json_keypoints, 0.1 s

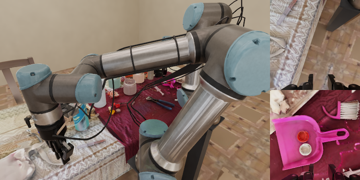R 470 -369 94, 0 0 -100, -74 68 0, 30. L 111 575 214, 0 0 -100, -97 -26 0, 30. Camera -324 626 688, 66 -56 -50, -65 -76 0
{"right": {"points": [469.9, -369.1, 214.4, 488.1, -385.8, 94.3, 451.2, -352.0, 94.4]}, "left": {"points": [112.0, 575.2, 333.6, 87.4, 568.9, 213.7, 135.4, 581.8, 213.4]}}

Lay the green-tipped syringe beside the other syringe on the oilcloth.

{"right": {"points": [469.8, -369.0, 214.2, 487.8, -385.5, 94.1, 451.3, -352.1, 94.2]}, "left": {"points": [63.2, 618.2, 374.5, 39.9, 607.9, 254.6, 85.2, 628.6, 254.4]}}
